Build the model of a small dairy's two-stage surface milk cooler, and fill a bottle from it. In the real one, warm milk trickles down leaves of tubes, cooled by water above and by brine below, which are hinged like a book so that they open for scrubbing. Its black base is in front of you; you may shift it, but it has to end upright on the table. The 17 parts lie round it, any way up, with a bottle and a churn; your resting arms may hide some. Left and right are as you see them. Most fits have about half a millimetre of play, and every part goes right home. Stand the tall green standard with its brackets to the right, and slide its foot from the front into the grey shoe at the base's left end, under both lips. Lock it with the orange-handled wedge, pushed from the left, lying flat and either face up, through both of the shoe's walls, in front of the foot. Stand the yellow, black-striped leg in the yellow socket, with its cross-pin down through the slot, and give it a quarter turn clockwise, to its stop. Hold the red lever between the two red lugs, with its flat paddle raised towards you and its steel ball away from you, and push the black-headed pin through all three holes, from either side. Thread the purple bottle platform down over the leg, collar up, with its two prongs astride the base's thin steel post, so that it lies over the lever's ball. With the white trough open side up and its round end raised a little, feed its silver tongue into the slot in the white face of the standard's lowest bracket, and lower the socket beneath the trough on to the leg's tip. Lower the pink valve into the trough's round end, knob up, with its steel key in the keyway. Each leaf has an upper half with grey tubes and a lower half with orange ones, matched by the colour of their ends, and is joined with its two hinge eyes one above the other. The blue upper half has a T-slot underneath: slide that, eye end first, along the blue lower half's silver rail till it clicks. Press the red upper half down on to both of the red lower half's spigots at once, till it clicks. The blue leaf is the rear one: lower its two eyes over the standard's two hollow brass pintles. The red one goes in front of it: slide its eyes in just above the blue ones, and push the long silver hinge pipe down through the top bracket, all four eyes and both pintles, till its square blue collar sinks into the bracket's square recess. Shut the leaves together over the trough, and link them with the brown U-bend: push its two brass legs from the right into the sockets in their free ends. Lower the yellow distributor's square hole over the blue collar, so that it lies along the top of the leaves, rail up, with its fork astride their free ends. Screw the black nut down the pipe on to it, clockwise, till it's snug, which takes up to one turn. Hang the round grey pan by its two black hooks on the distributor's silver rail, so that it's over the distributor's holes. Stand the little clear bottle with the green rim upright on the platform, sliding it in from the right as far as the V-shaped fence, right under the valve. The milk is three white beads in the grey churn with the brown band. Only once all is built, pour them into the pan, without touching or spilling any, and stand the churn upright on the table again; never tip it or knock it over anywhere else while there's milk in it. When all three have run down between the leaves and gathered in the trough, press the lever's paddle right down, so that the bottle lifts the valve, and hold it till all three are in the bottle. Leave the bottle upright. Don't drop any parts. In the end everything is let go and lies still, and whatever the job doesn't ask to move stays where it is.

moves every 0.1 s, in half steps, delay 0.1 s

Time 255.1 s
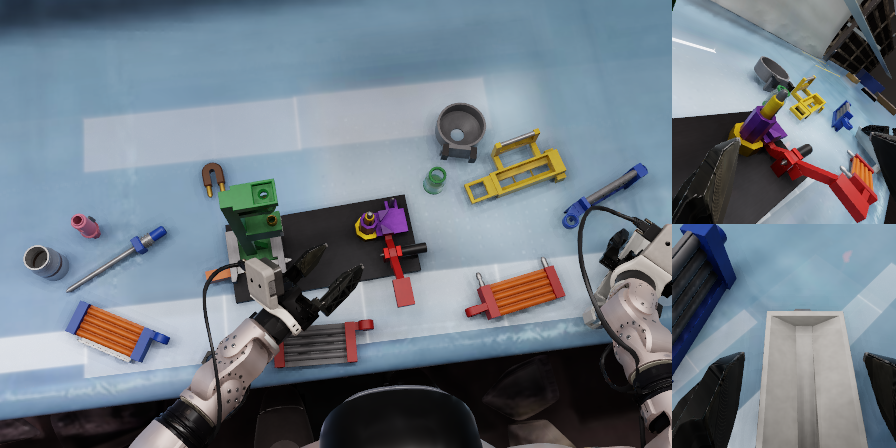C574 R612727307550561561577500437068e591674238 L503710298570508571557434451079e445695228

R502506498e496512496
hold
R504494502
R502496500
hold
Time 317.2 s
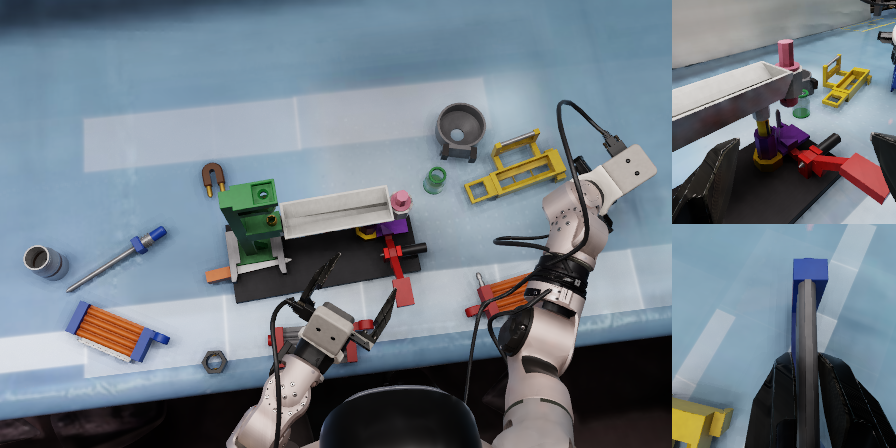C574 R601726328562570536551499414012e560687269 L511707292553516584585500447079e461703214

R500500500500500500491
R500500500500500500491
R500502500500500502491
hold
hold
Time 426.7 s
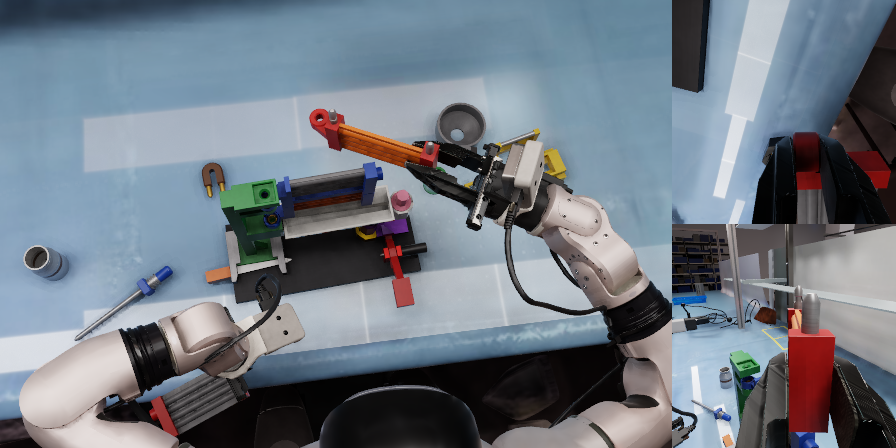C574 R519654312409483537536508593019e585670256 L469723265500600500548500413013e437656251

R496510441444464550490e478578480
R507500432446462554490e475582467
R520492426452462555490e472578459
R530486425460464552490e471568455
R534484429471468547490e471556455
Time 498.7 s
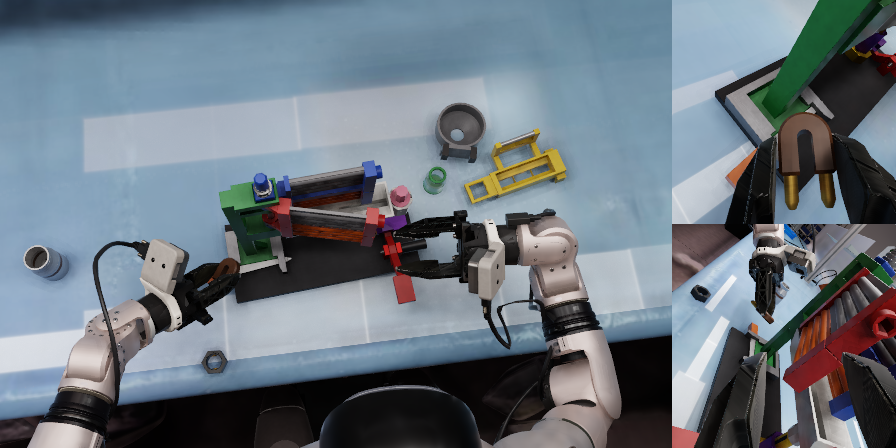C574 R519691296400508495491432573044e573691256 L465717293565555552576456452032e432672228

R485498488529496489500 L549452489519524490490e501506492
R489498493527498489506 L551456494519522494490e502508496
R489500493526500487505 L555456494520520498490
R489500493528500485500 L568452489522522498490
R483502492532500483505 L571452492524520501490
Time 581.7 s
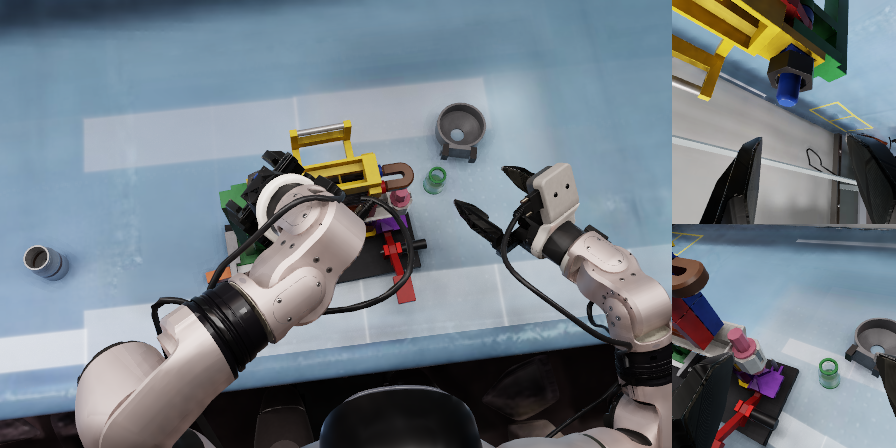C574 R545689316439539569579521558081e587680246 L477656305453572551439515422050e466617250

R499500494 L501520506504510523500e528494501
R498500496 L505522507503510525500e532494501
L498516504502504516500
L496514504501502512500
L495512506501504510500
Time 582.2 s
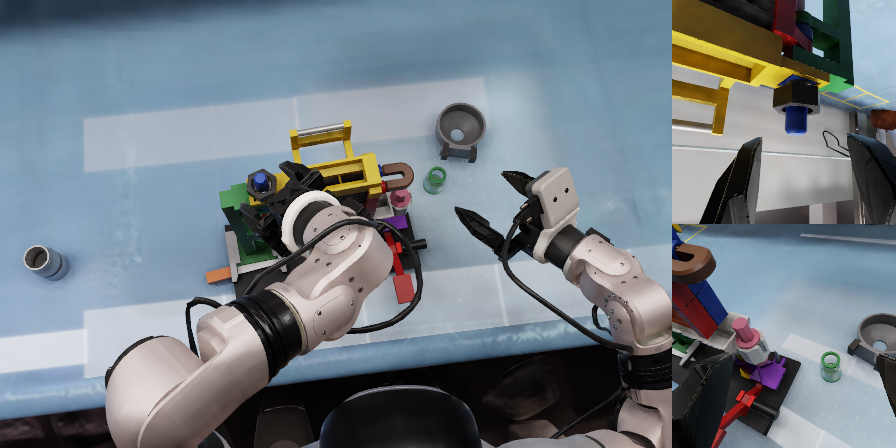C574 R545689315438540568578520559081e587679245 L480660305448564556430506429050e471616250

L497514506503504512500
L495512506503504512500
L495512506503504512500
L495510508503504510500
L493506507503502508500
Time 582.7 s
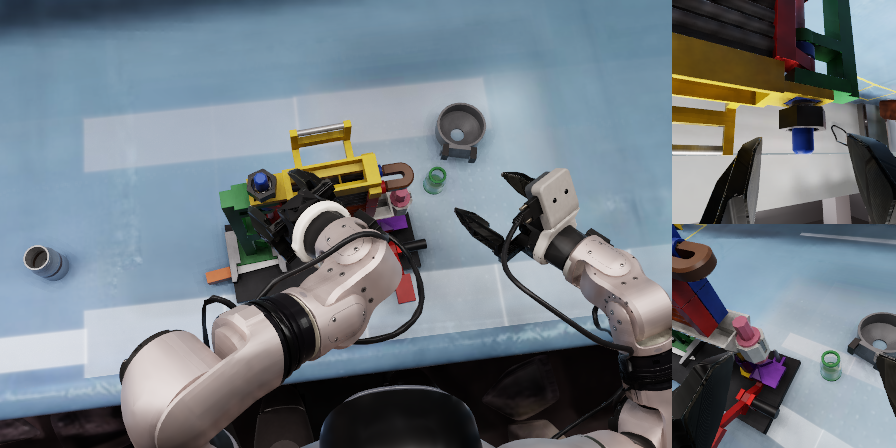C574 R545690314438540568578519559081e587679245 L482663305447561559426501433050e474616251

L489502507503498506500
L487498507
L487498507
L487498507
L487498507
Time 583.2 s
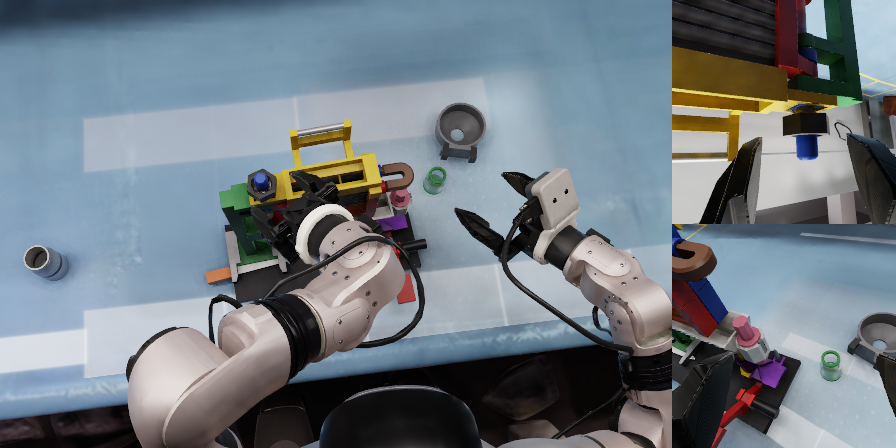C574 R545690314438540568578519559081e587679245 L483664305447560560425499434050e475616252

L489498505
L494498503
L498498502
hold
hold
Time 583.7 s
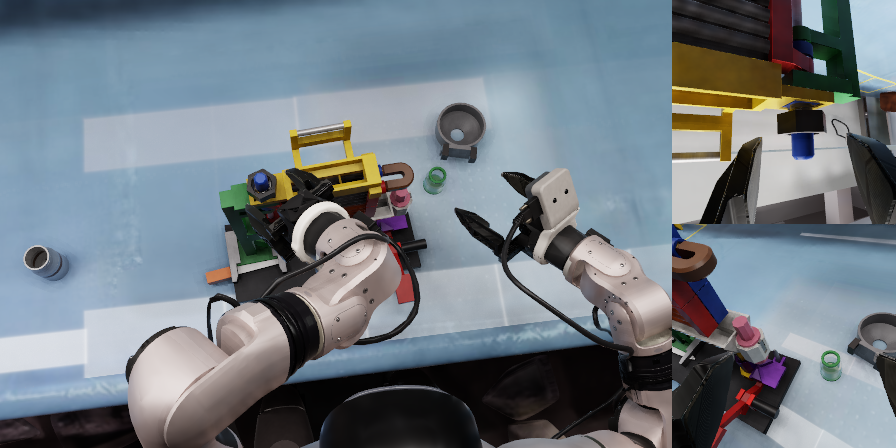C574 R545690314438540568578519559081e587679245 L481664306445559559426499433050e475617252

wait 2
L493506507
L489510511
L489510513
L493504509
L493504509
L491506509
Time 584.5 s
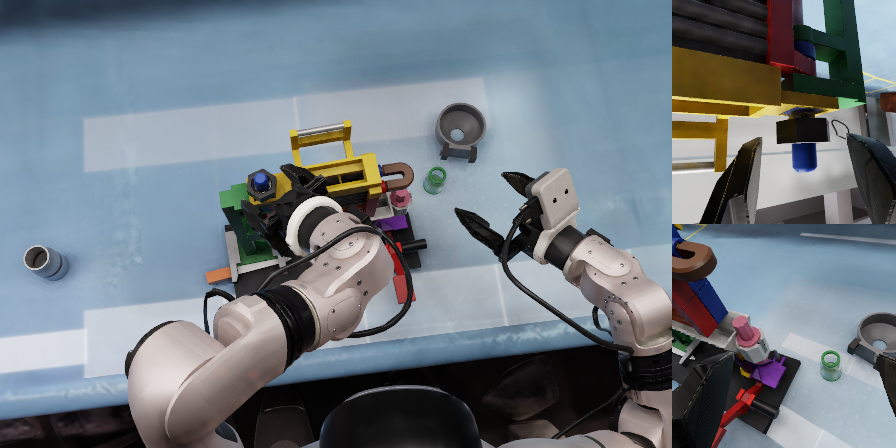C574 R545690314438540568578519559081e587679245 L480666308445559559426499432050e474618254

L489508509
L489506511
L493504507
L498500504
hold
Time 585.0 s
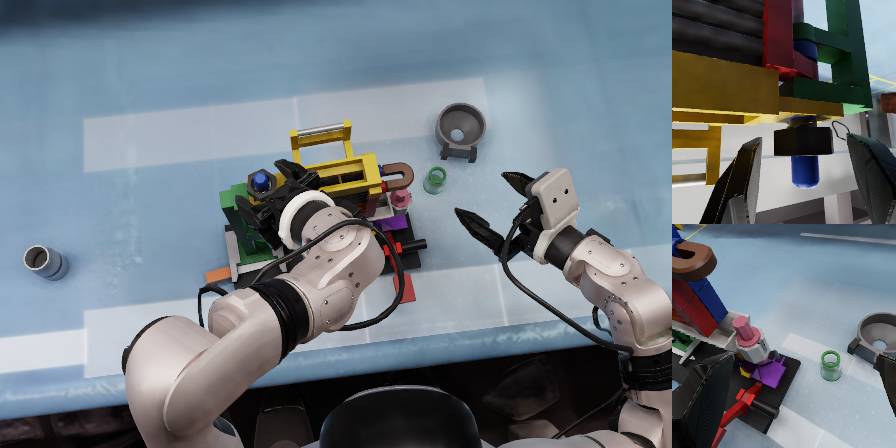C574 R545690314438540568578519559081e587679245 L478667309445559559426499432050e473619255

hold
hold
L500500500500502498460
L500500500500502498460
L500500500500502500464
L500500498500502502467
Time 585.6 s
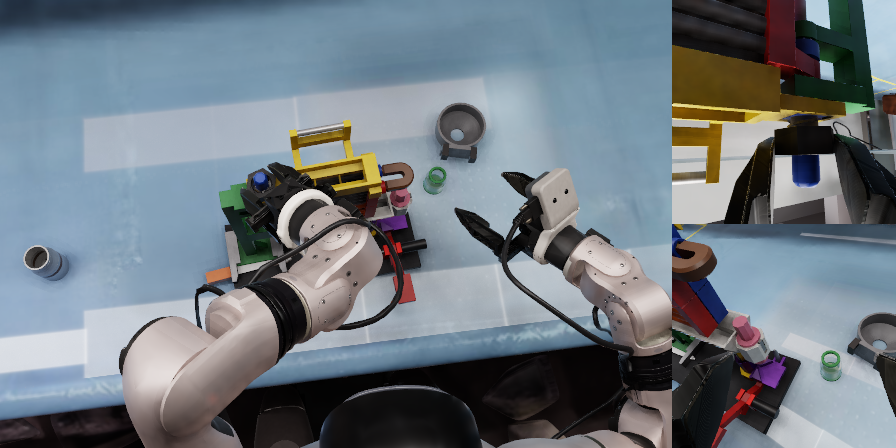C574 R545690314438540568578519559081e587679245 L478667310446559560426500433033e473619255

L500500498500500500467
L500500498500500500467
hold
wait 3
L500500502500514500490
L502502502500528500490
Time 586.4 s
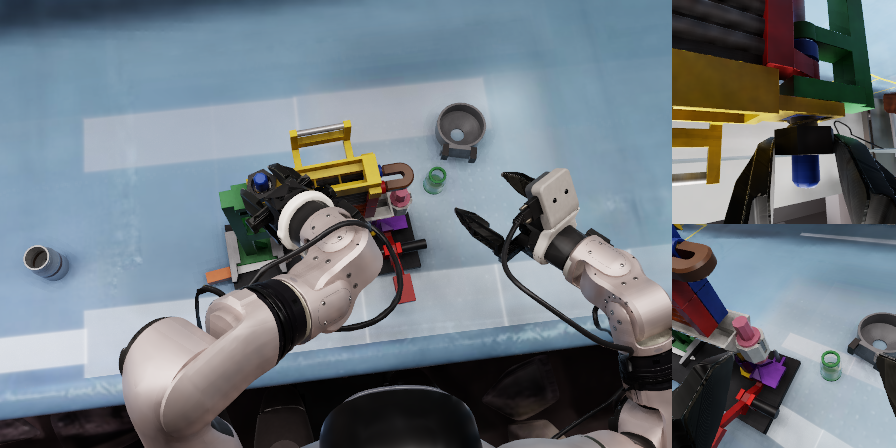C574 R545690314438540568578519559081e587679245 L478667310446559560425500434033e472618254

L502502502500540502490
L504502502500544504490
L504502502500544504490
L504504502500544504490
L504504500499544506490e439520483
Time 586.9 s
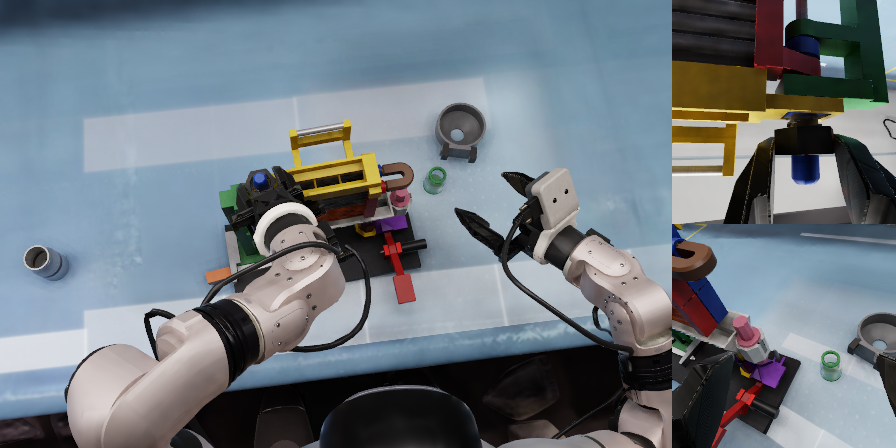C574 R545690314438540568578519559081e587679245 L478667310467559573410502457033e463618249

L504504500499544506490e437526485
L508504501501546506490
L508502499501546506490
L508504501499544506490
L506504501499544506490
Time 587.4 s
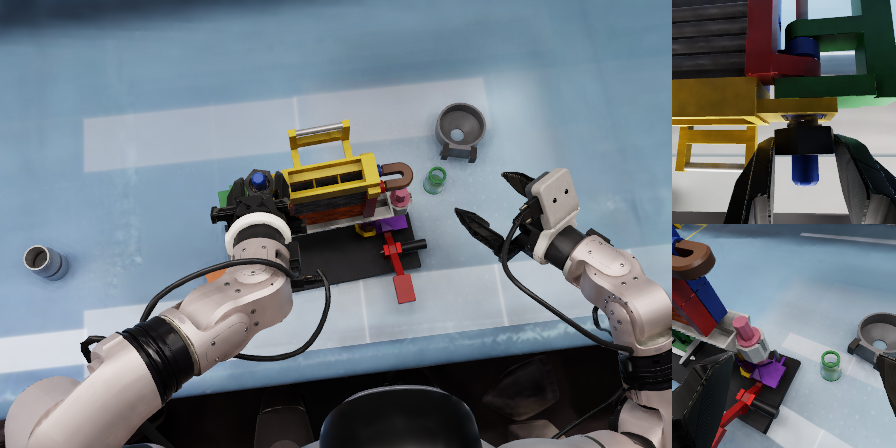C574 R545690314438540568578519559081e587679245 L478667310492559581401503488033e451622244

L504504500499540506490e463532488
L502502500499536506490e465534490
L504500500501524506490
L504500500501512508490
hold
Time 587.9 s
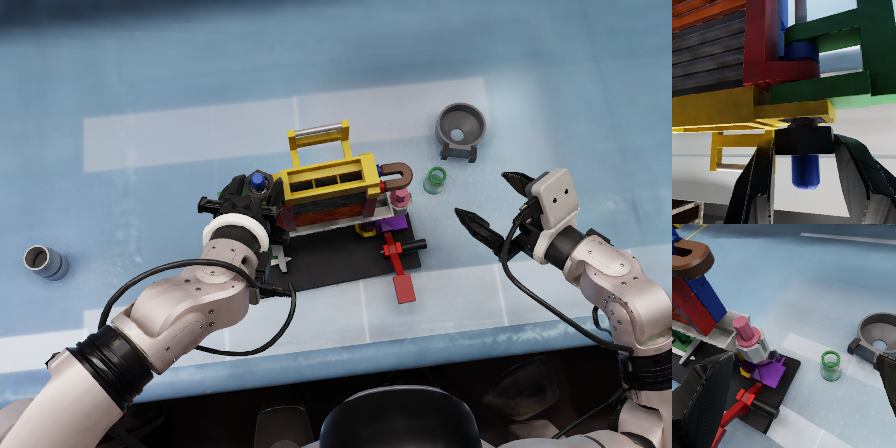C574 R545690314438540568578519559081e587679245 L479668310511559580401502513033e444628241

hold
hold
L502500500500502502515
L502500500500500500515
L502500500500500500512
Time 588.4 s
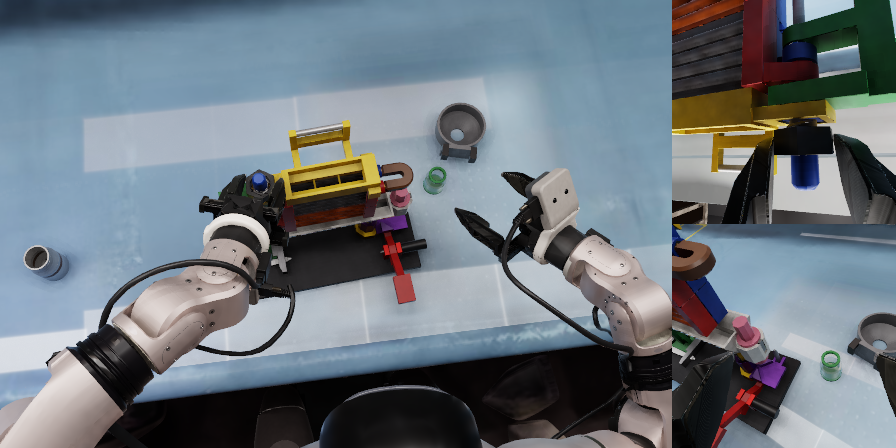C574 R545690314438540568578519559081e587679245 L479668310511559580401500514040e444628241

L504498500
L504498500
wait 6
L500500498498484500500
L500500498498468500500
L500502496498458498500
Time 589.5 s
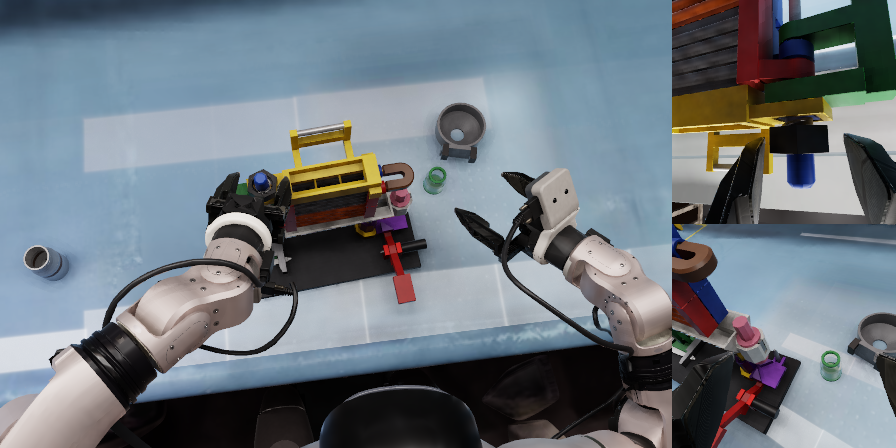C574 R545690314438540568578519559081e587679245 L479667311507558581400499509046e445627242

L496500498500454496500
L494500497500452496500
L492500497500450496500
L492500497498450496500
L490498497500450496500
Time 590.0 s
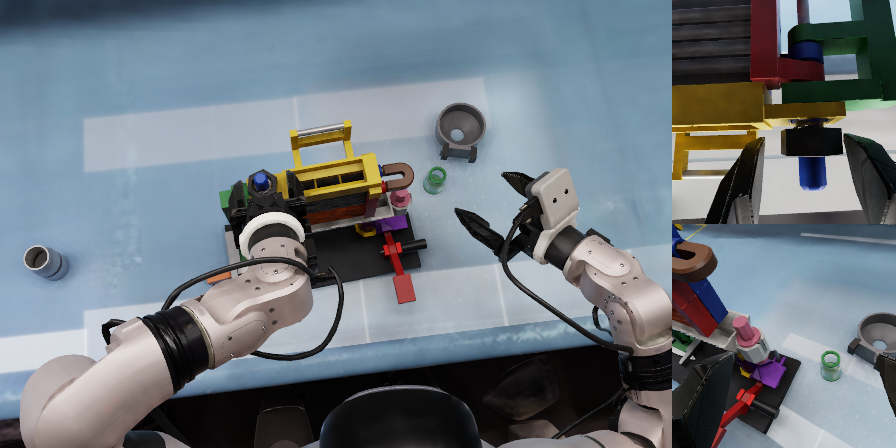C574 R545690314438540568578519559081e587679245 L480668310480559578403499476046e454623249

L488496499500450496500
L488496499502450496500
L488496499502448496500
L488494499502448496500
L486494498502452496500
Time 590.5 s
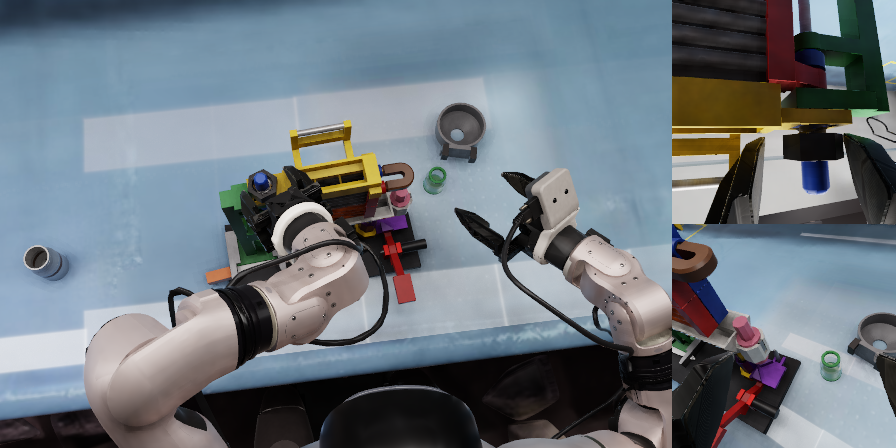C574 R545690314438540568578519559081e587679245 L480668310454558567417498444046e465622256

L486494498502456496500
L488494501500472498500
L490494501502484498500e517492496
L490494501502494498500e507490493
L488496501
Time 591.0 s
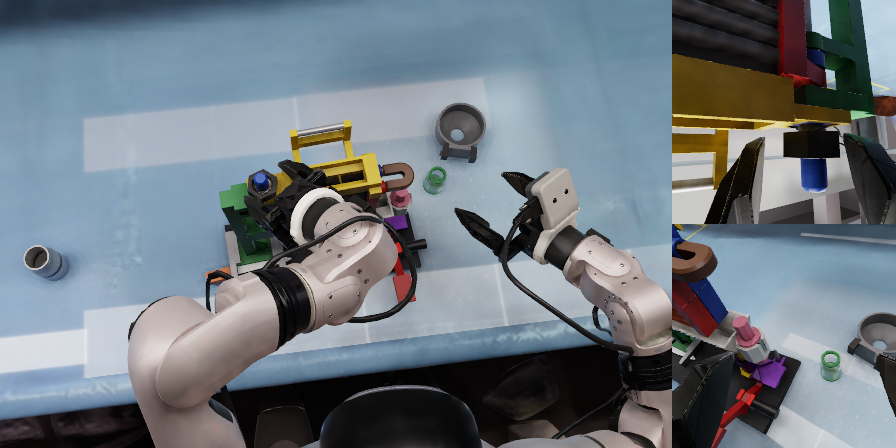C574 R545690314438540568578519559081e587679245 L480668309442559556430499428046e472623259

L488496501
L488496501
L492496501
L494496499
hold
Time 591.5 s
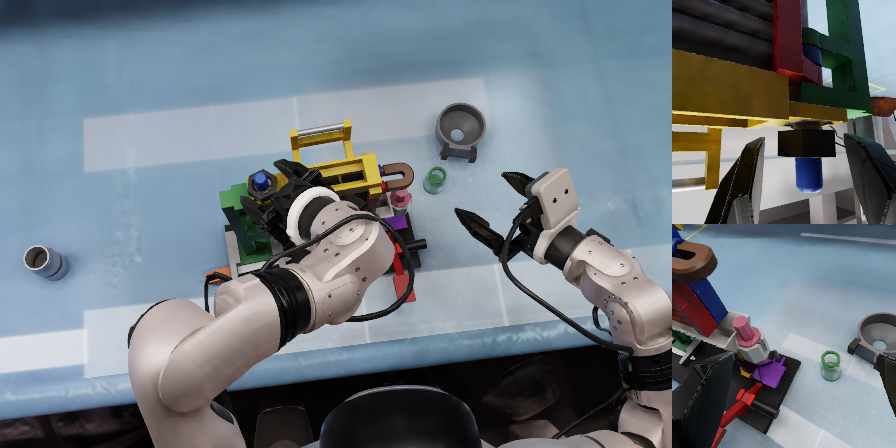C574 R545690314438540568578519559081e587679245 L478668309441559555432500427046e472622259

hold
hold
hold
L500500500500500500460
L500500500500500500460
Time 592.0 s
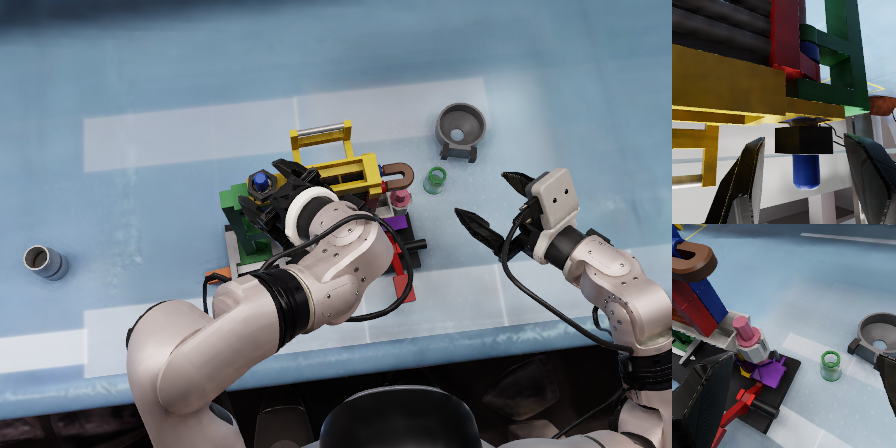C574 R545690314438540568578519559081e587679245 L478668309441559555432500427039e472622258

L500500500500500500468
L502500500500500500468
L502500500500500500468
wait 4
L502502502500516500490
L502502502500532500490
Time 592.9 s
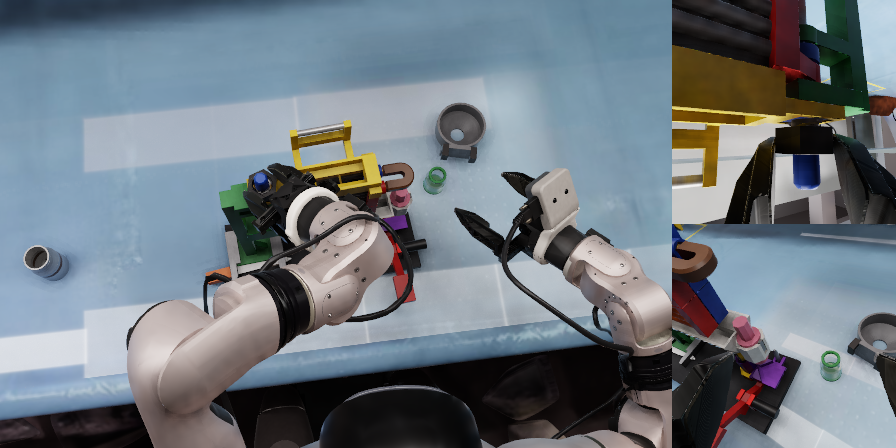C574 R545690314438540568578519559081e587679245 L478668309441559556431500427032e471622258

L504502502500544502490
L504502502500548504490
L504502502499550506490
L506504503499550506490
L506504501499550506490
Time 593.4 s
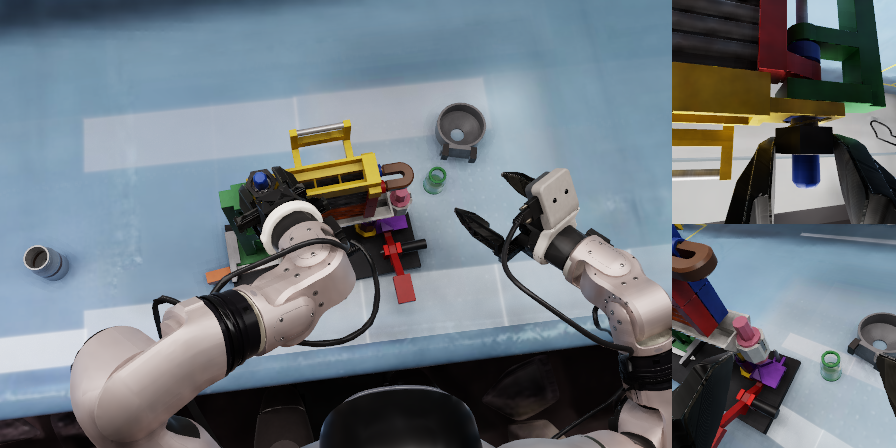C574 R545690314438540568578519559081e587679245 L478667310462559571412501452032e462621253

L506504501500548504490
L506504501502548504490
L506504501502548504490
L506504501502550504490
L506504499499550506490
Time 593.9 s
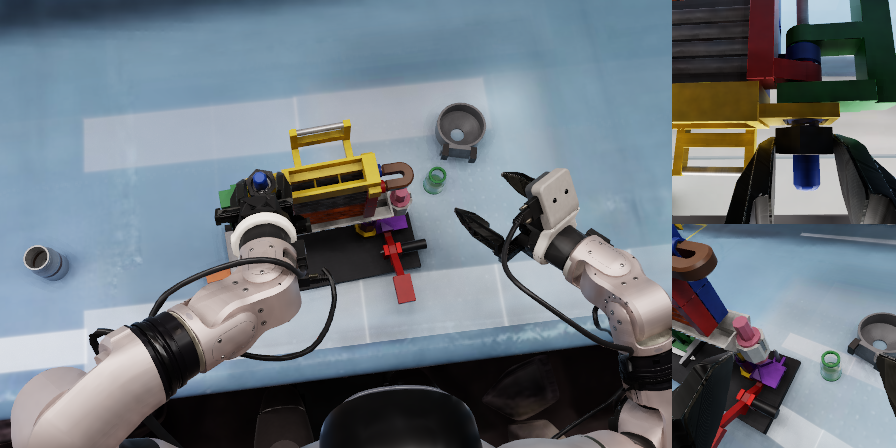C574 R545690314438540568578519559081e587679245 L479668310489559580401502485032e451623246

L504504500499544506490
L504502500499540506490e469526487
L502502500502524504490e479522494
L502502500502512504490
L504502498500506504490
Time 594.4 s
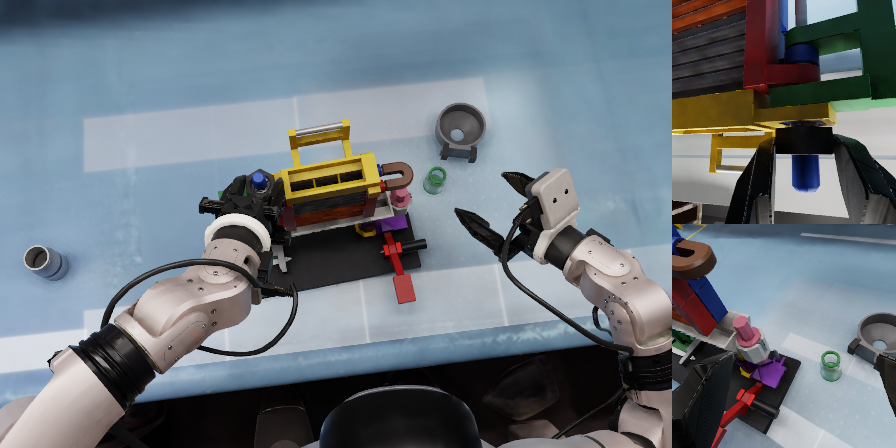C574 R545690314438540568578519559081e587679245 L479668310511559580401501512032e444627241

L502500500
hold
L502502500500500502516
L502502500502500500516
L502500500502500500513
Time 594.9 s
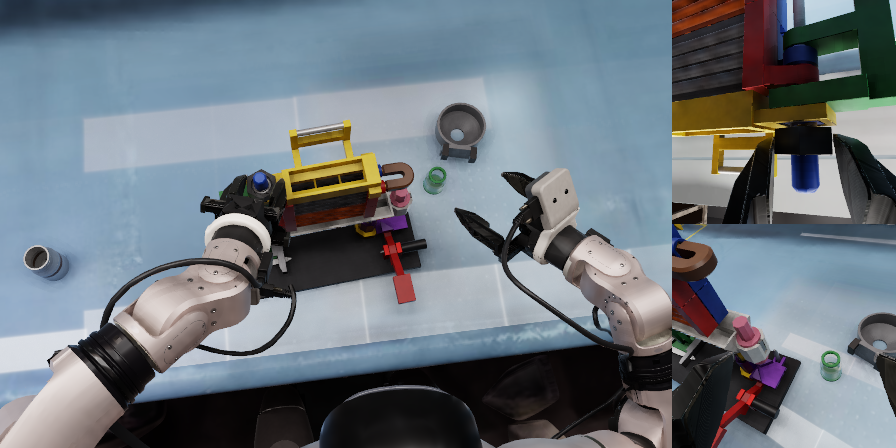C574 R545689314438540568578519559081e587679245 L479668311511559580401500513040e444628241

L506498499
hold
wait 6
L498500500498484500500
L496498500498468500500
L496500500498456498500
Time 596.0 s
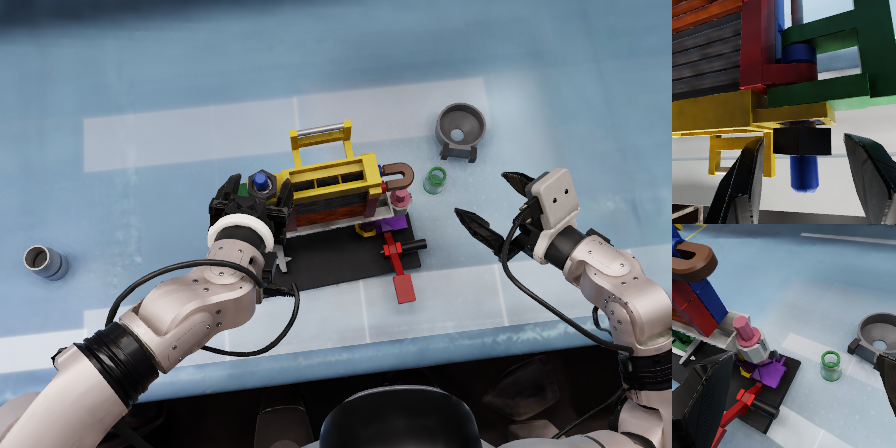C574 R545689314438540568578519559081e587679245 L479668311506559581400499509047e445627243

L494500499500452496500
L492502497500452496500
L492500497500452496500
L490500497500450496500
L490500499500450496500
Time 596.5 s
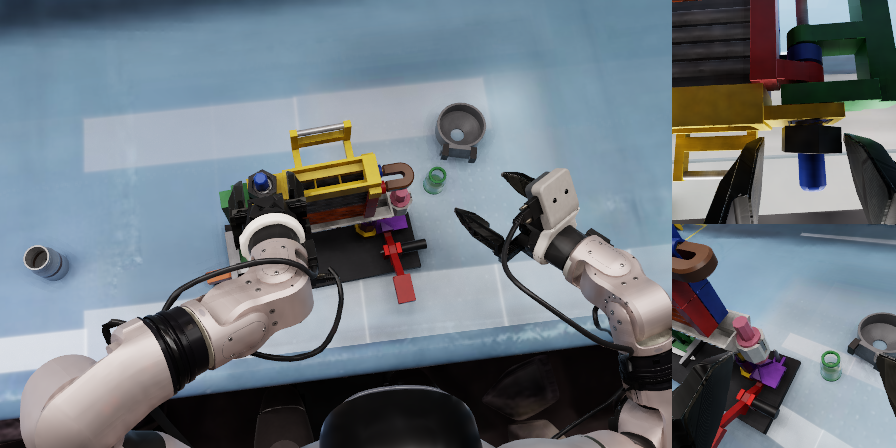C574 R545689314438540568578519559081e587679245 L480668310479558579403498476047e454623249

L488498501501448494500
L488498501501448494500
L486498500501448494500
L486496500502448496500
L486496500502452496500
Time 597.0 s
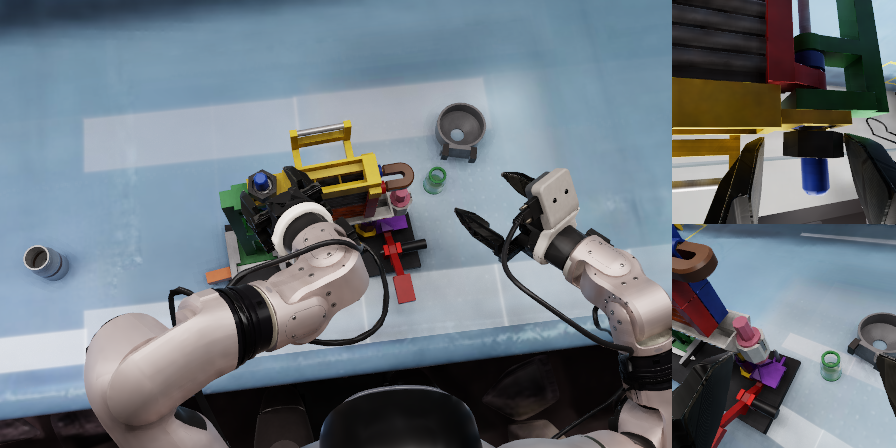C574 R545689314438540568578519559081e587679245 L480669310454558567417498444047e465622256

L486496498502456496500
L486496500502472496500
L490496501502484498500e514494498
L490496501500494498500e507492493
L488496503
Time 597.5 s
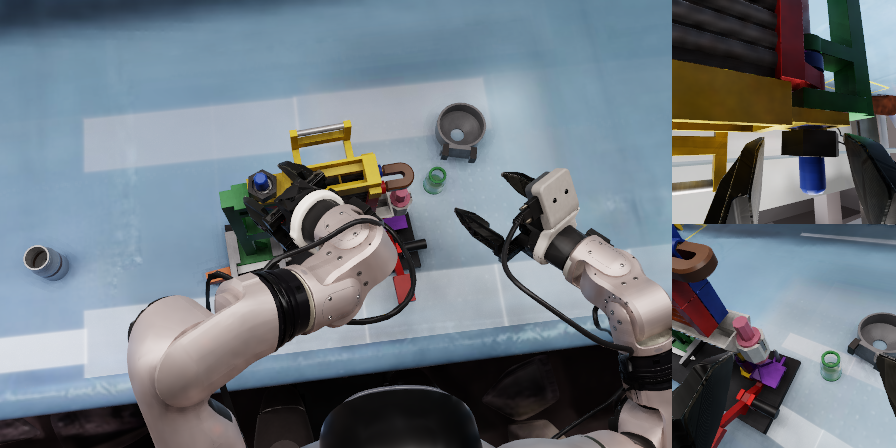C574 R545689314438540568578519559081e587679245 L480668309442559556430499429047e472623259

L488498503
L488496503
L492496503
L494498501
L498498502
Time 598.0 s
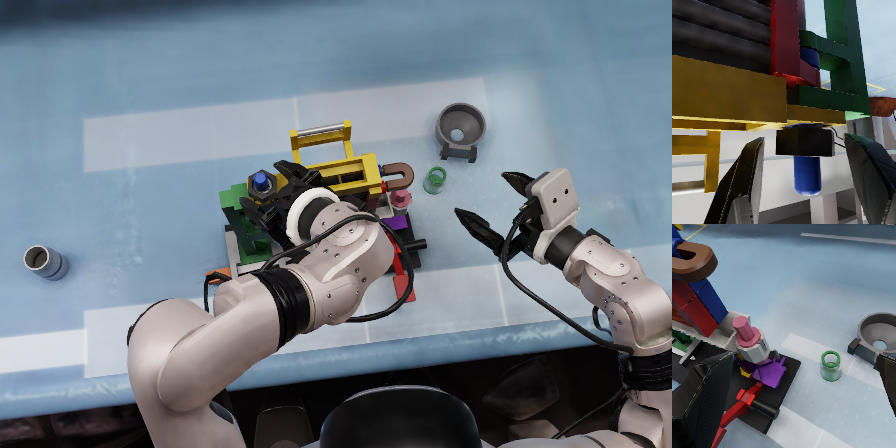C574 R545689314438540568578519559081e587679245 L478668309441559555431499427047e472622259

hold
hold
L500500500500500500460
L500500500500500500460
L500500500500498500467
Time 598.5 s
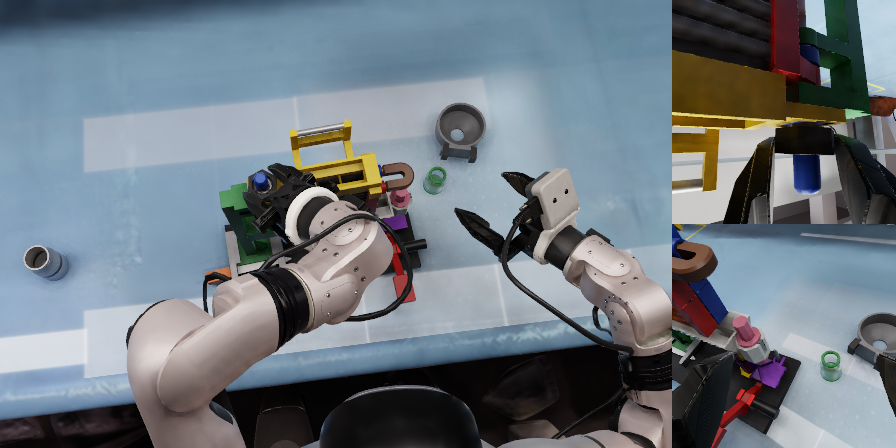C574 R545689314438540568578519559081e587679245 L478668309441559555431499427033e472622259

L500500500500498500467
L500500500500500500467
hold
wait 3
L502500500500516502490
L502502502502532500490
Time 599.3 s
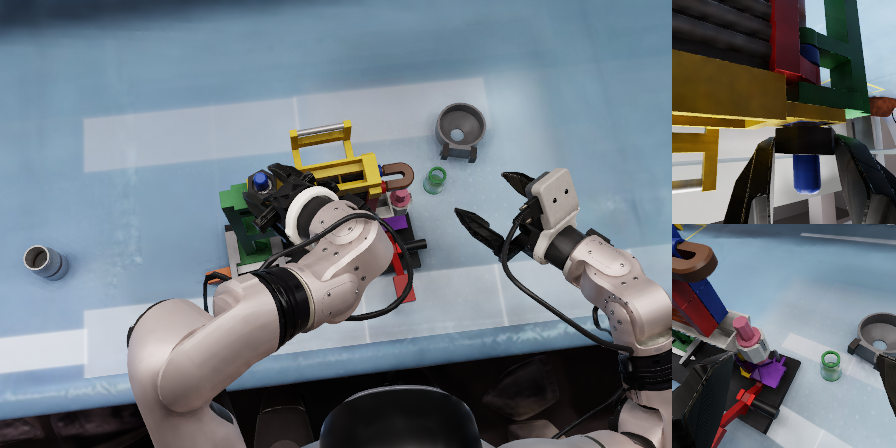C574 R545689314438540568578519559081e587679245 L478668309441559555431499427033e471622258

L504502502502544502490
L504502502500546504490
L506502503500548504490
L506502503500548504490
L506502501500548504490
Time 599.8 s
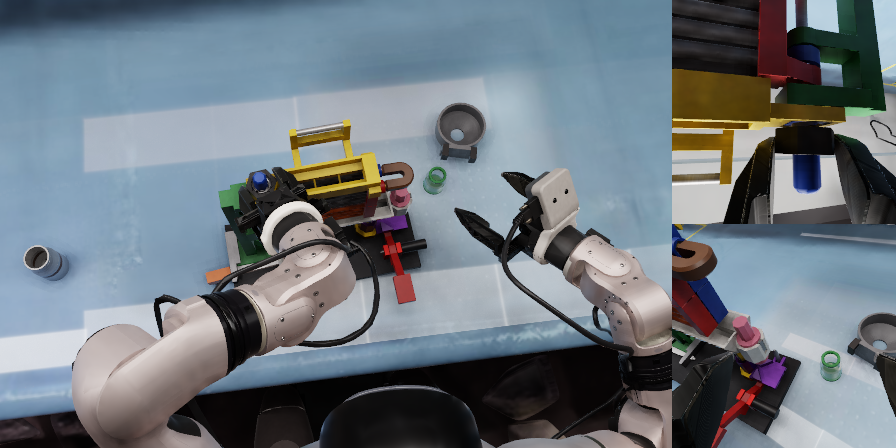C574 R545689314438540568578519559081e587679245 L478668310462559571412501452033e462621253

L506502501500548504490
L506502501500550504490
L506502501501550506490
L506502501501548506490
L506502501501548506490
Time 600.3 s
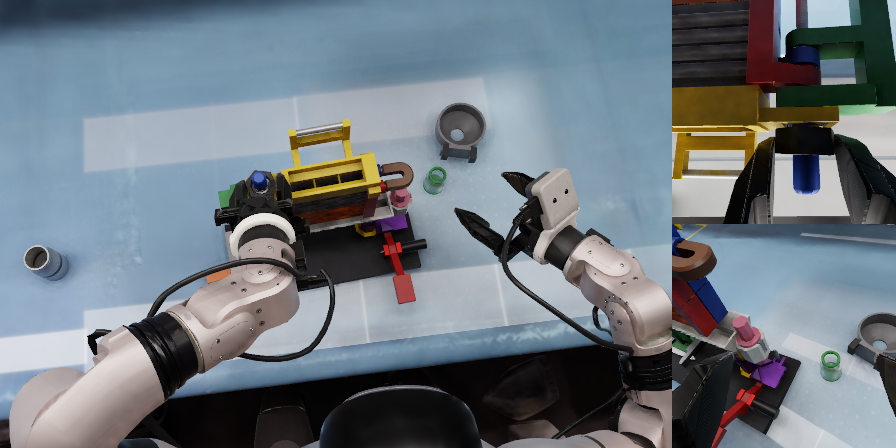C574 R545689314438540568578519559081e587679245 L479668310490559580401502486033e451623246

L506502501500544504490
L504502502500540504490e469528487
L502502502500524504490e480520496
L502500500502512504490
L504500498502504504490
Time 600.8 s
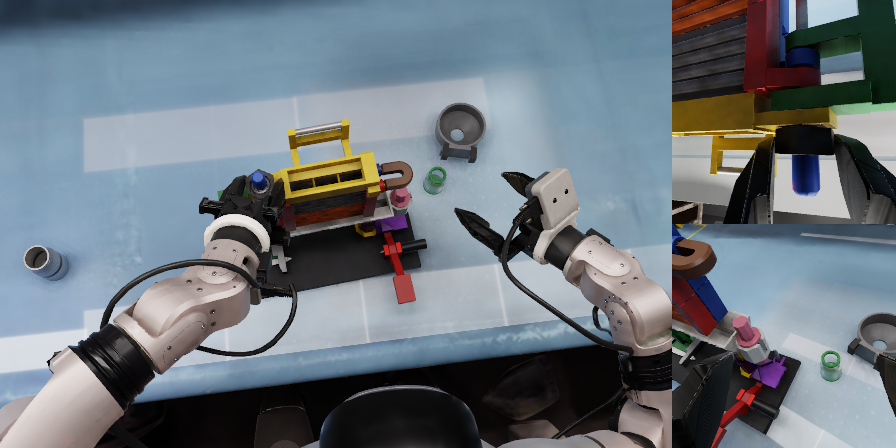C574 R545689314438540568578519559081e587679245 L479669310511559580401502513033e444628241

hold
hold
hold
L502500500500500502515
L502500500500500502515
